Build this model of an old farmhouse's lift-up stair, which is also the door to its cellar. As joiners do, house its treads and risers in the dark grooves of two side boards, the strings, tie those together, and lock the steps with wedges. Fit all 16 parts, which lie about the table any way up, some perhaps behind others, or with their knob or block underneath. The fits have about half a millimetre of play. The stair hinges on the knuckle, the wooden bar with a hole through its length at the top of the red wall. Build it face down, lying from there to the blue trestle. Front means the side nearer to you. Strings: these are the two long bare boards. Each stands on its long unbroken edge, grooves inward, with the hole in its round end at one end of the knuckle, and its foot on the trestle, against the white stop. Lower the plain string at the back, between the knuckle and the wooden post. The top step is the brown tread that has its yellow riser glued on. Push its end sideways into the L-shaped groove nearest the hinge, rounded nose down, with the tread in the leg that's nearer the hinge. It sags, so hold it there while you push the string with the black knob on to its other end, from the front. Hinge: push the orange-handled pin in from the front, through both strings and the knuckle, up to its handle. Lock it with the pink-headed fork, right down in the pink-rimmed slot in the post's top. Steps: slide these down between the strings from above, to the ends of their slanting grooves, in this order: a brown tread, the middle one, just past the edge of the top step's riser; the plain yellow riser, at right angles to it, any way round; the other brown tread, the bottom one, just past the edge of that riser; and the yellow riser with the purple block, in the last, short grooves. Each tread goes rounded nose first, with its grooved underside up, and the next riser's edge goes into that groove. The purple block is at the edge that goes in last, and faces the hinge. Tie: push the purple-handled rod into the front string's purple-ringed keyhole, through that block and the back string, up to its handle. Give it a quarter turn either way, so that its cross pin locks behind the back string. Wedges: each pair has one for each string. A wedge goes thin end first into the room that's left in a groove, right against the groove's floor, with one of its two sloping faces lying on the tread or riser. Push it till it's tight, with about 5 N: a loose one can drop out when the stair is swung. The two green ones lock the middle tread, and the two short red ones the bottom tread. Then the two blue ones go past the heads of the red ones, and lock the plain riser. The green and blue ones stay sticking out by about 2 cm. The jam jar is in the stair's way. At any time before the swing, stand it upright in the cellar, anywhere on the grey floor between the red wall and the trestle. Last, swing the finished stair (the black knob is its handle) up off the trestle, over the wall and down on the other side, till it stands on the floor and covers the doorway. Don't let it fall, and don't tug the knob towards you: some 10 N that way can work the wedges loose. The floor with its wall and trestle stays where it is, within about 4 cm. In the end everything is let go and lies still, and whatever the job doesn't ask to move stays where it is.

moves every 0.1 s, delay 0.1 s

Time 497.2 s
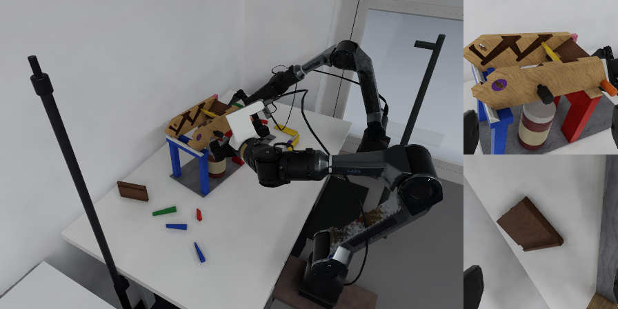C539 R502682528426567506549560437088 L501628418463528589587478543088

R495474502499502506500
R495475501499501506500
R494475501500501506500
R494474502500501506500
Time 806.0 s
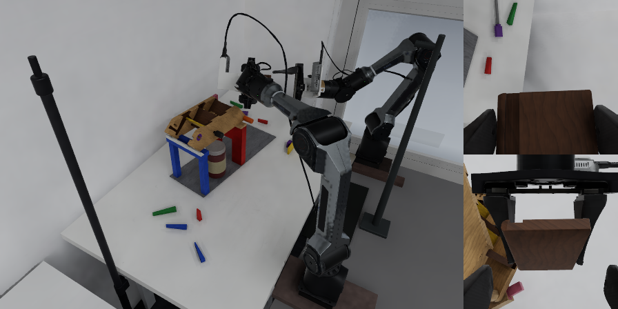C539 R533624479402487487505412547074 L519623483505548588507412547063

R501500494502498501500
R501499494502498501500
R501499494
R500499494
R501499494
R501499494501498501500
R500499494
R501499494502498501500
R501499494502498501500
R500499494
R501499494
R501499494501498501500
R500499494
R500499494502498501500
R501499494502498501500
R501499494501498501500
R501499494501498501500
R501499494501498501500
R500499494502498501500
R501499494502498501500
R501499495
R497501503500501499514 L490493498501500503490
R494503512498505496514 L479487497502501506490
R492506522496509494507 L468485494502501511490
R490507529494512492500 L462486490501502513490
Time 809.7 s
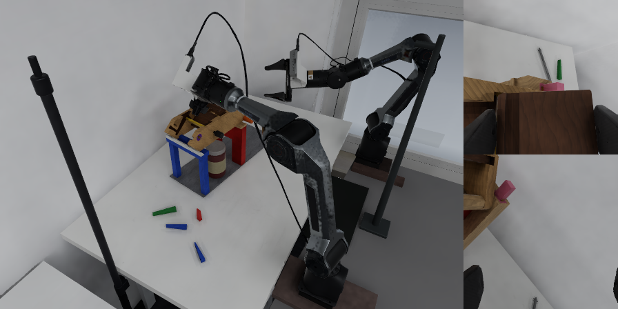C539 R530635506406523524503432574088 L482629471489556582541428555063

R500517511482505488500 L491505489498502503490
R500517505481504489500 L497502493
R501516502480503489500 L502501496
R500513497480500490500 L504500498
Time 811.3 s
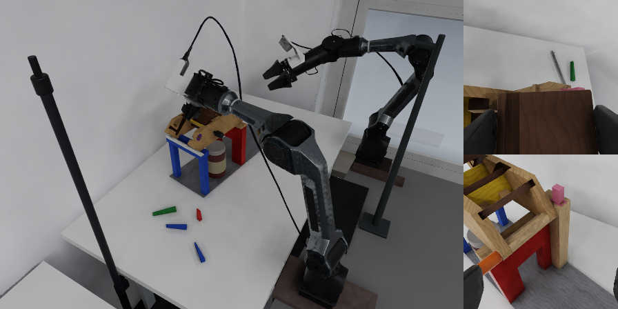C539 R530629497412545487490509599088 L479631469488557581544430556063

R500493477491489500500 L502498499
R500492477491489500500 L502498499
R501492477491489500500 L502498499
R501493477491489501500 L502498499
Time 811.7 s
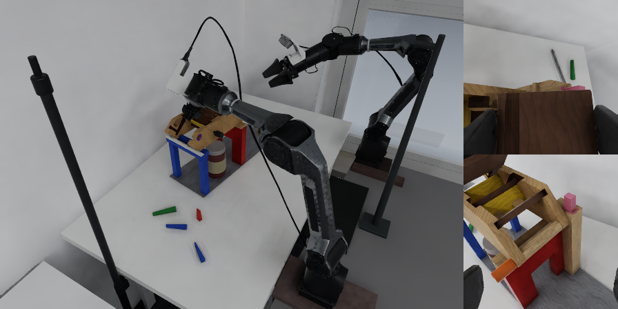C539 R530626495412543481486514598088 L479631469489558581544430556063

R501493477491490501500 L502497499
R501493477491489501500 L501497499
R501494478492490500500 L501496499
R502496479494490500500 L501496499
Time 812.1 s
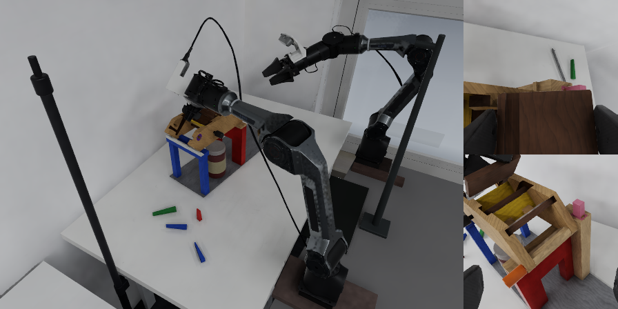C539 R530623493411540477484519597088 L479631468489558581544430556063

R502498481495491499500 L502496499
R502499481495491499500 L502496500
R501499481495491499500 L502496500
R502499482495491499500 L502496500
R502500482495491499500 L502496500
R502500481495491499500 L502496500
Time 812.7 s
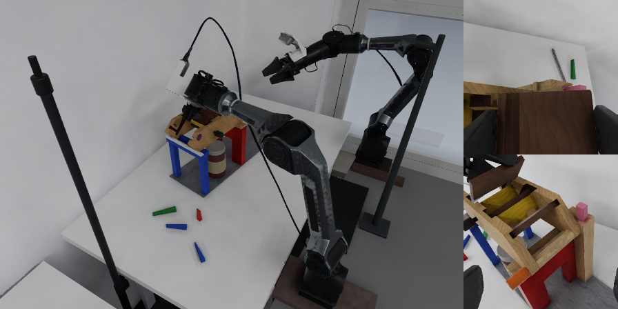C539 R530623493411540477483519597088 L479631468489558581544430556063

R501500481495492499500 L501496499
R501500482495492499500 L501496499
R501500482495492499500 L502496500
R501500482495492499500 L502496500
R501500482495491499500 L501496500
R501500482495491499500 L501496500
R502500483496492499500 L502496500
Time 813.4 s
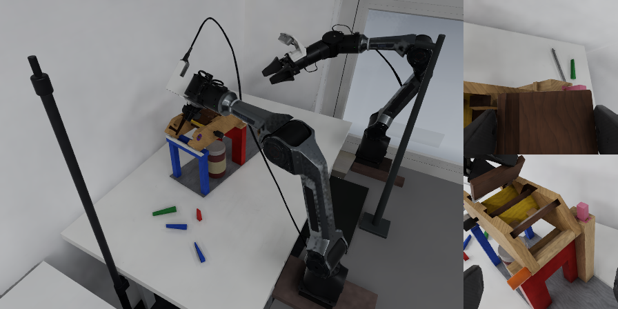C539 R530623493411540476483519597088 L479631468489558581544430556063

R502500485496493499500 L501496500
R502500485496493499500 L501496500
R502499486496494500500 L501496500
R502500485496493499500 L501496500
R502500486497493499500 L501496500
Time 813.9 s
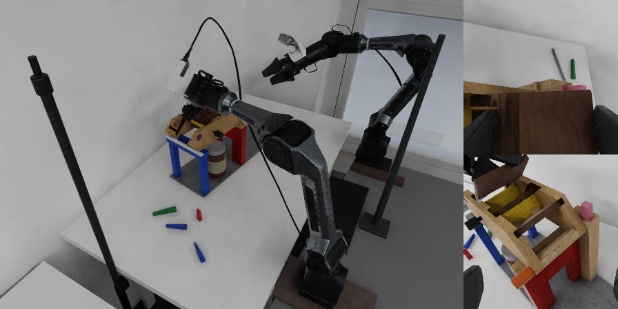C539 R530623492412540475482520596088 L479631468489558581544430556063

R502500486497493499500 L502496500
R502500486497494499500 L501496500
R502500486497494499500 L501497500
R502500486497493499500 L501497499
R502500486497493499500 L501497499
R502500485497493499500 L500497499
R502501486497493499500 L500498500
R502501486497493499500
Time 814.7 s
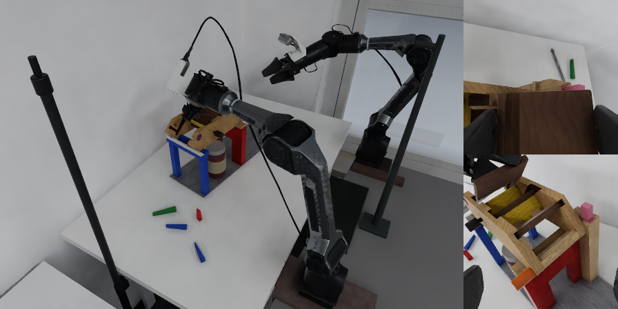C539 R530623492412539475482520596088 L479631468489558581544430556063

R502501486497493499500
R502501485497493499500
R502501485497493499500
R502500487497494499500
R502500488497495500500
R502500489498495500500
R502500489498495500500
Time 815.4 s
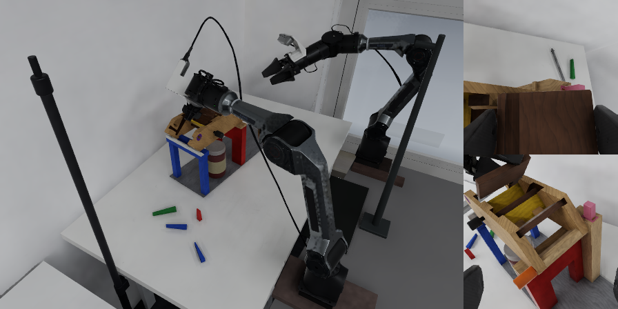C539 R530623492412539474481521596088 L479631468489558581544430556063

R502500489498495499500
R502500489497495499500
R502500489497495499500
R502500489497495499500
R502500489497495499500
R502500489497495499500
R502500490498495499500
R502500490498496500500
R502500490498496500500
R502501490498495499500
R502501489497495499500
R502501489497495499500
R502501489497495499500
R502501489498495499500
R502501490498496499500
R502501490497496499500
R502501489497495499500
R502501489497495499500
R502501489497495499500
R502501489498495499500
R502501489498495499500
R502501490498495499500
R502501490497495499500
R502501489497495499500
R502497488496495500500
R502494487495494501500
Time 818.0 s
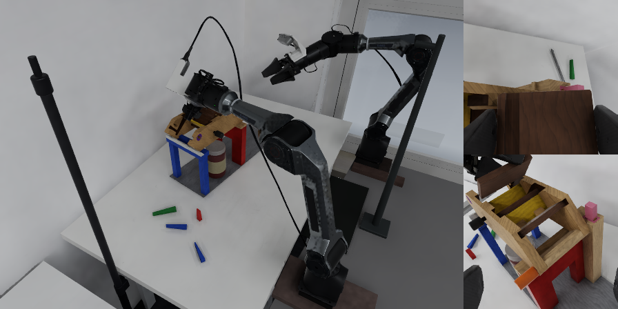C539 R530623491412539473480521596088 L479630468489558581544430556063

R502492485495493501500
R502490485494493502500
R503490486494493502500
R503490486494493502500
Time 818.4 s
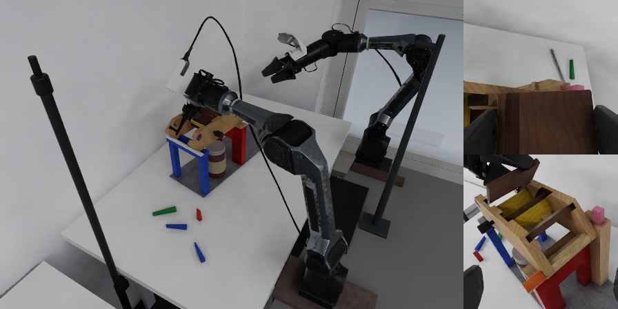C539 R530621490412537470478524594088 L479630468489558581544430556063

R502493487495494501500
R502495488496494501500
R502497490497495500500
R502498490497495500500
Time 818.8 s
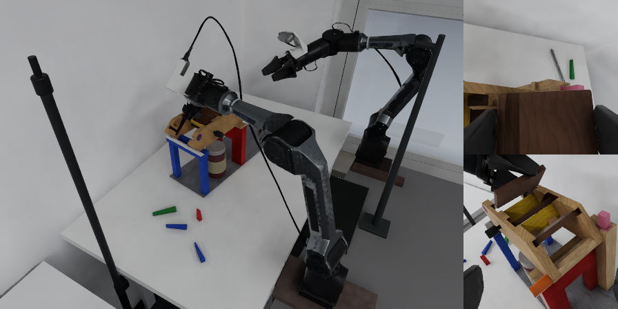C539 R530619489412535468476525594088 L479630468489558581544430556063

R502498490497495500500
R502499490497495500500
R502499490497495500500
R502498490497495500500
R502499490497495500500
R502499491497495500500
R502499490497495500500
R502499490497495500500
R502499490497495500500
R502499490497495500500
R502499490497495500500
R502499492498496500500
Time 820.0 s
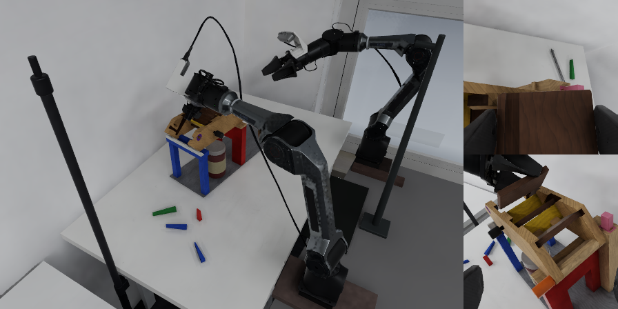C539 R530619488413535466474526593088 L479630468489558581544430556063

R502499495
R501499498
hold
hold
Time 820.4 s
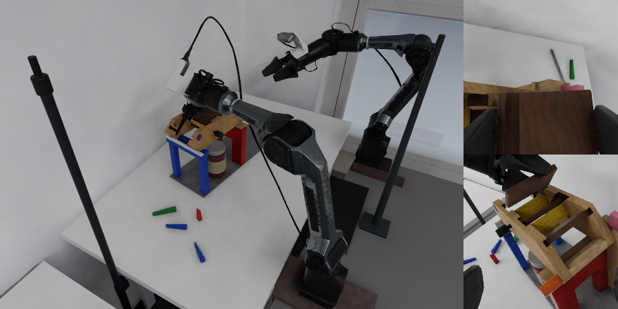C539 R530619487413534464472527592088 L479630468489558581544430556063

L499501499
L498502498501499501490
L497504497
L496505496
L495506497
L496506498
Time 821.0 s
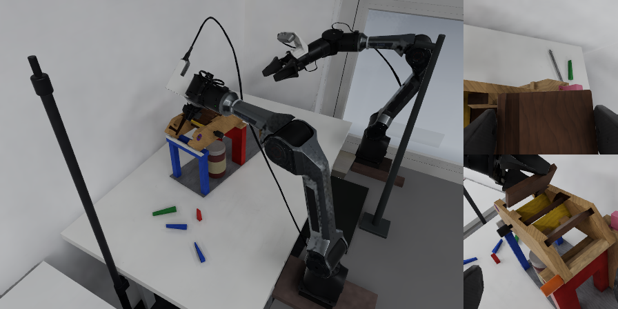C539 R530619487413534464472527592088 L479630468489557582544429555063

L497505498
L497505499
L497504499
L497504499
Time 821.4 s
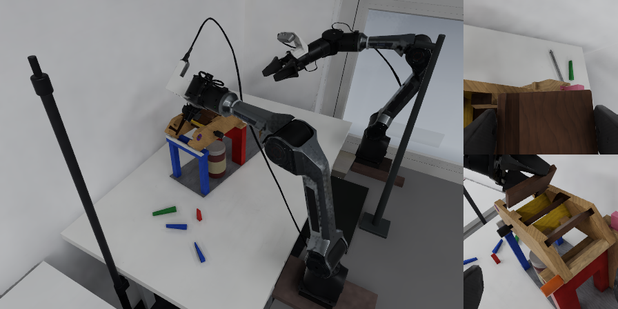C539 R530619487413534464472527592088 L479630468489556582544429555063

L497504499
L497504499
L497504499
L498504499
L498504499
L499503499
L499502500
hold
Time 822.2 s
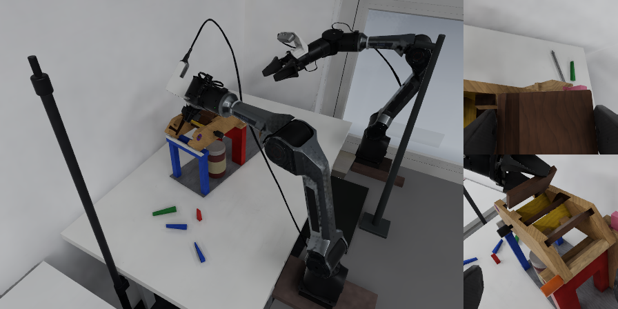C539 R530619487413534464472527592088 L479631467488557582544430555063

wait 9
L498502498500499500490
L497504496
L495505495
L495504494
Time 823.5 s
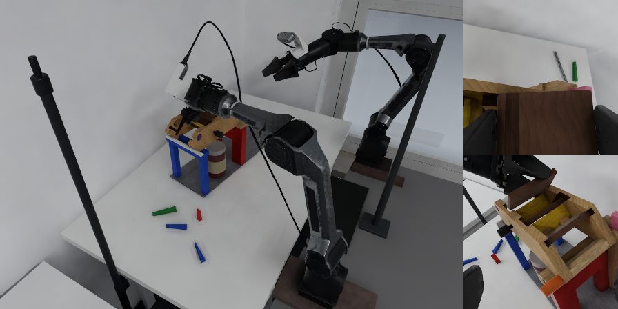C539 R530619487413534464472527592088 L478633467487557581544430556063

L496504494
L496505495500499501490
L496504495
L497504495
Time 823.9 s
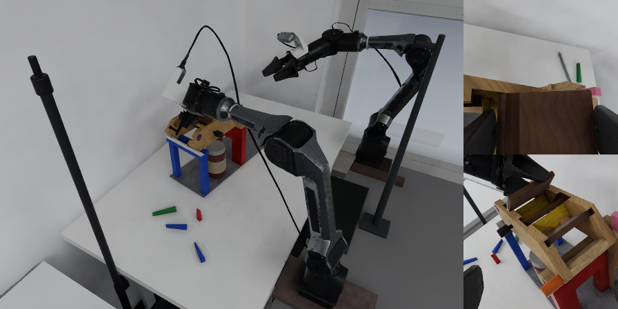C539 R530619487413534464472527592088 L476635465486557581544430556063

L496505494
L495507493
L496506494
L497505495
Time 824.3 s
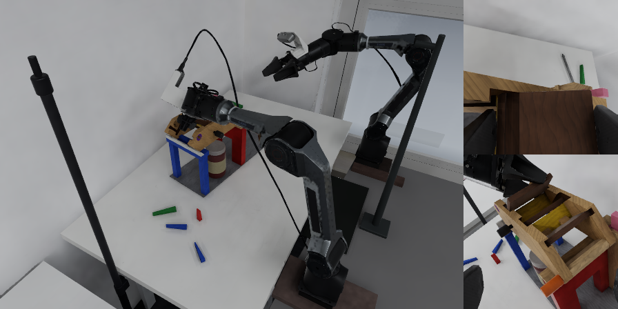C539 R530619487413534464472527592088 L475636463486557581544430556063

L497506495
L496507494
L495507493
L495508493
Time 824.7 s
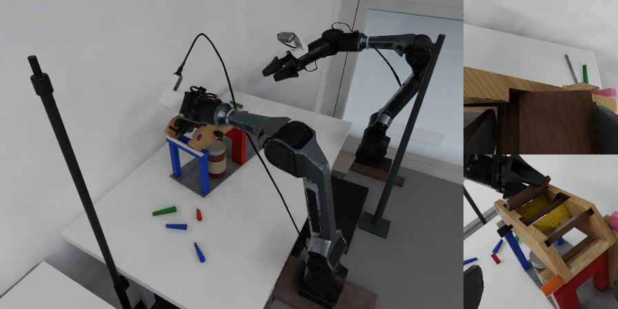C539 R530619487413534464472527592088 L474638461485556581544430556063

L496508493
L496509493
L496510493
L496510494
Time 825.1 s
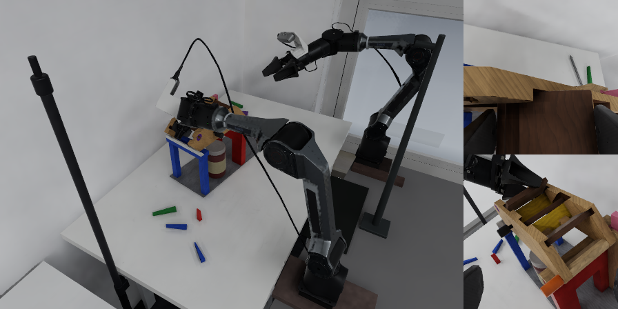C539 R530619487413534464472527592088 L471640459485556581544430556063

L496510494
L497511494
L498510495
L497510495497501500490
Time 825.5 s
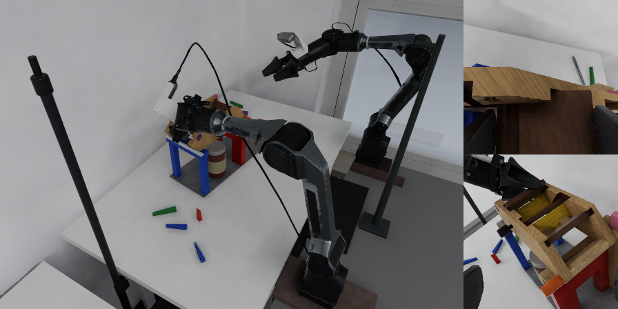C539 R530619487413534464472527592088 L470642457485556582545430556063

L497511496495501501490
L498510496496501501490
L497510496495501502490
L497511496494501503490
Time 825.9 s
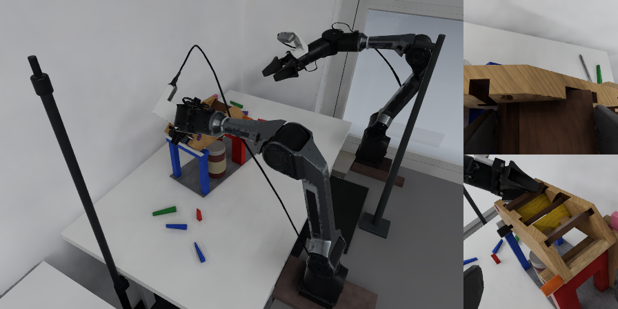C539 R530619487413534464472527592088 L469643456484558580546432558063

L497510496495500502490
L498508497496500501490
L499506499
L500506499
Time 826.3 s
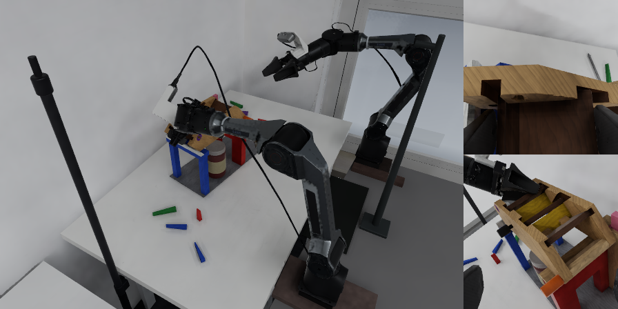C539 R530619487413534464472527592088 L469645455482560578548436560063

L500505499
L500505499
L500505499
L500506499
L500506499
L500505499
L500505499
L500505499
L500505499
L500505499
L500504499
L500504499
L500504499
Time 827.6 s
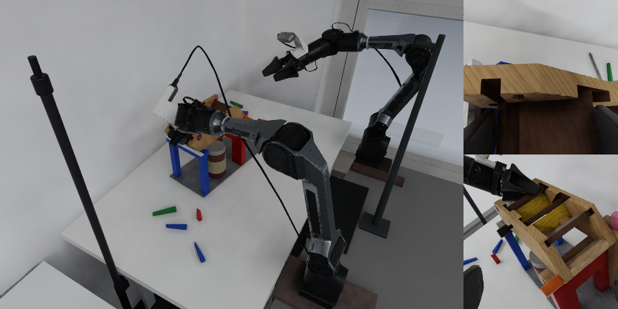C539 R530619487413534464472527592088 L469645455482560578548436560063

L500504499
L500504499
L500504499
L500504499
L500504499
L500503499
L500503499
L500503499
L499502499
L499502499
L499502499
L499502499
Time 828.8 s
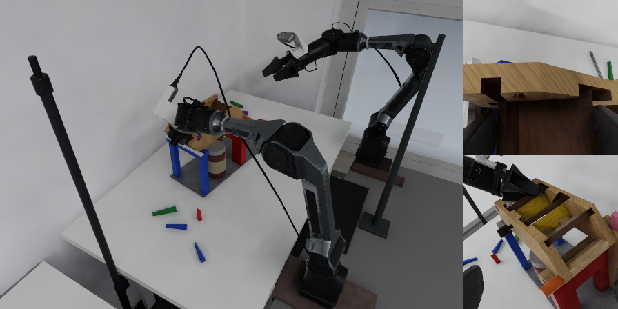C539 R530619487413534464472527592088 L469646455483561577548437561063

hold
L502497501
L502497502
L501498501
L501499501
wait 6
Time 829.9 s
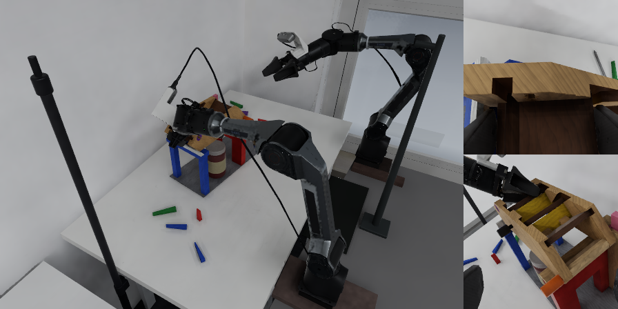C539 R530619487413534464472527592088 L468647454483561577548437561063

hold
L501499501500500500514
L501499500500500500507
L501499500500500500505
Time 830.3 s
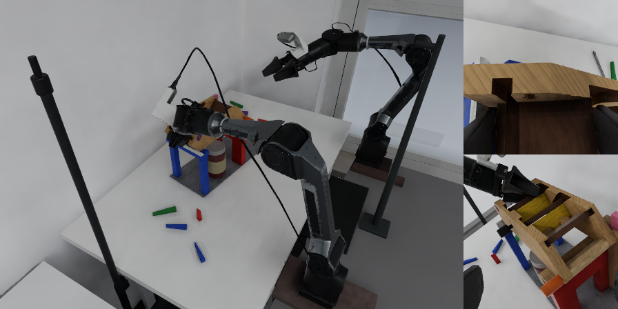C539 R530619487413534464472527592088 L468646455483561577547436561071

hold
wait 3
L501497498
L501494497
L501491495
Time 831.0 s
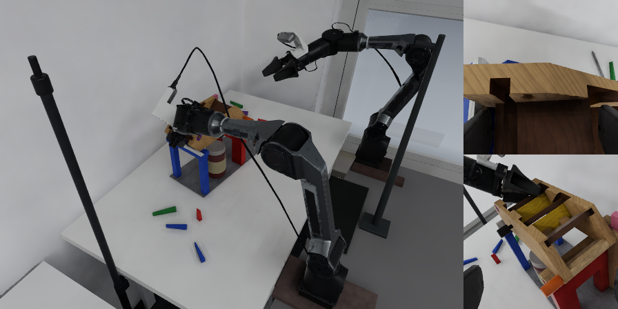C539 R530619487413534464472527592088 L468646455483561577547436561070

L502488494
L502481492
L502476491
L503472490
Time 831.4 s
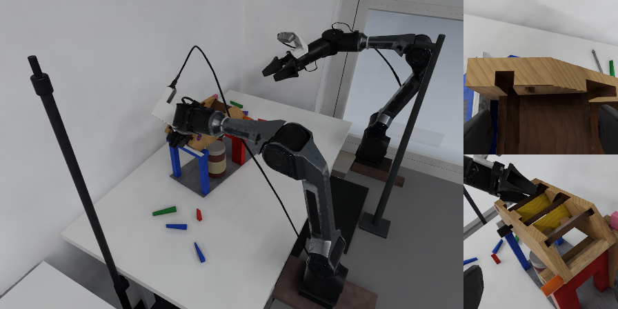C539 R530619487413534464472527592088 L469644452483562577546436562069

L503471490
L503478494
L502485497
L501490500
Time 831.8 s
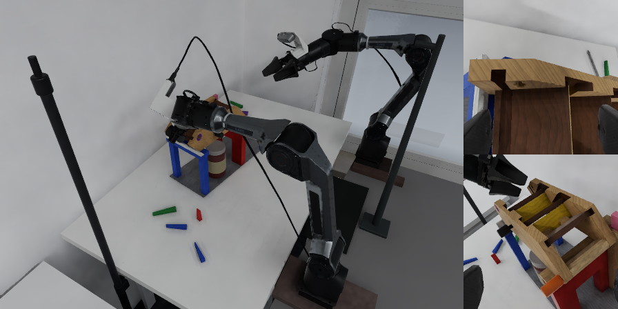C539 R530619487413534464472527592088 L469639450483562577546436562069

L500492500
L500492500
L500492500
L500492501
L500492501
L500492501
L500492501
L500492501
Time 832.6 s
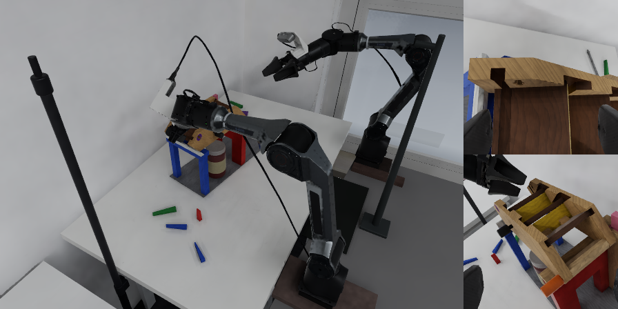C539 R530619487413534464472527592088 L469638450483562577546436562069

L500493501
L500496500
L500498500
hold
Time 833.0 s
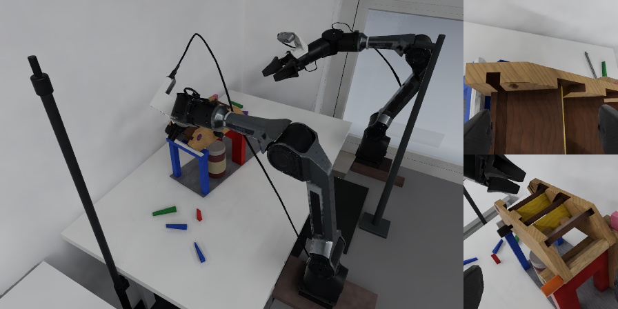C539 R530619487413534464472527592088 L469637450483561577547436561069

hold
R491501498503498498460 L498491494501501505519
R482502496507496496460 L495483488501501509519
R470503493512495494460 L493475481500501514510
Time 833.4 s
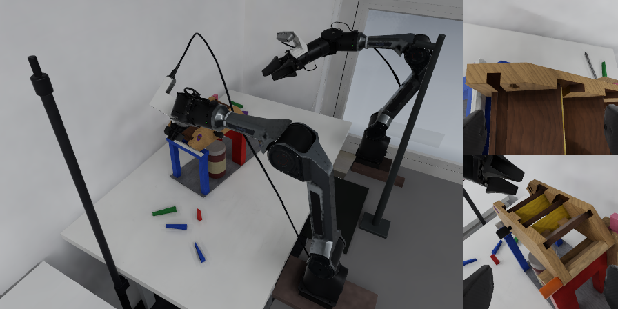C539 R529618487414535463472527592064 L469635449482561577548437561082

R463505491515494493460 L492472477500501516500
R473504494512496495460 L494481483500501512500
R471503495513498497476 L501487482500503511500
R467500494515499499500 L508490481500504511500
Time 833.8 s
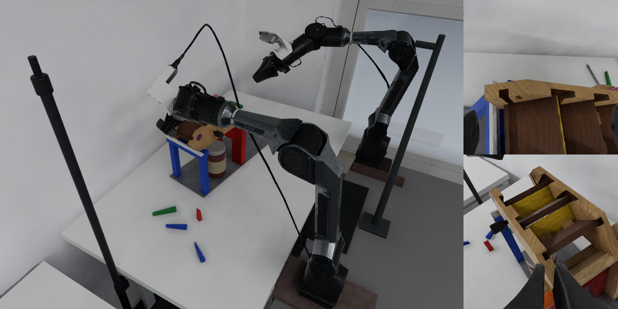C539 R518621483421547461465518592000 L467626442473556578559446560088

R463498493516499500500 L512490480501504511500
R474496497513501501500 L509493487501503508500
R478494499511502503500 L509498491501503506500
R480490499510502505500 L510503493501503504500
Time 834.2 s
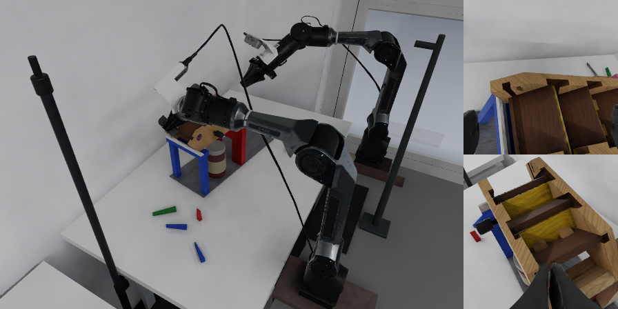C539 R509624480425555463461509592000 L470622436471553580567452557088

R479487499510502507500 L510505493502503503500
R481486499509503507500 L509505494502502503500
R484485501509503507500 L506505496502501502500
R487483502508503507500 L504506497501501501500
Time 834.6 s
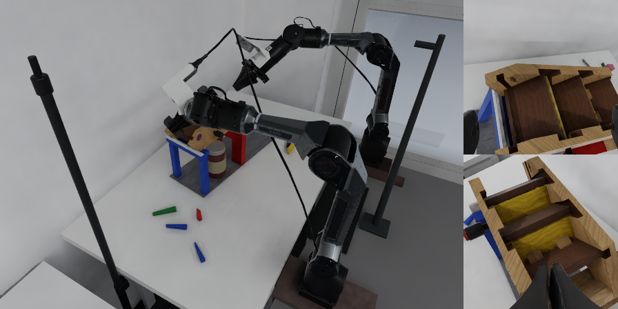C539 R504625478426558465460504592000 L475621434471550581571455553088

R488482503508503508500 L502506497501501501500
R489482503507503508500 L501507497
R489481502507503508500 L502507498502501500500
R489480503507503508500 L502508499502501500500
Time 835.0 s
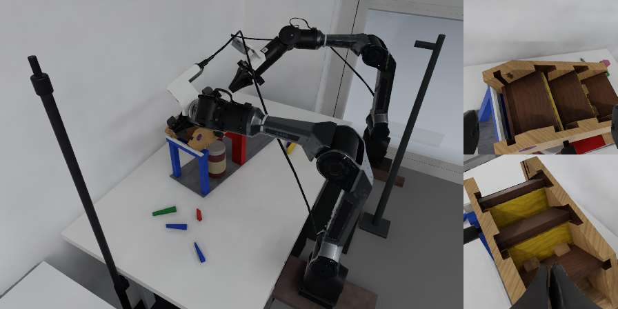C539 R500626477427559467459501591000 L477620432471549582574457552088

R492479504506503509500 L500508500
R495479505505503509500 L498508501
R497479505505503508500 L496508501
R497479505505503508500 L496509502
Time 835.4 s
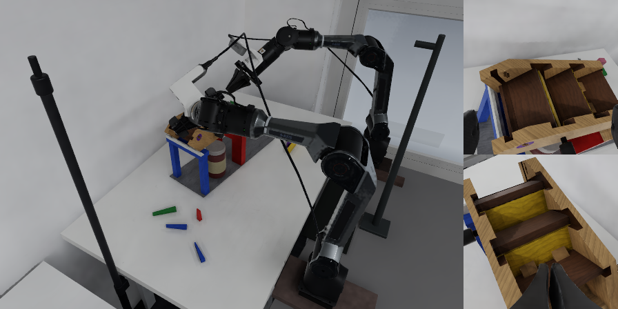C539 R499627476427560468459499591000 L478620431471547583575458551088

R497479505504503509500 L496509502
R498479505504503509500 L496509502
R498479505504503508500 L496509502
R498479505504503508500 L496509502
R498479505504503508500 L496509502
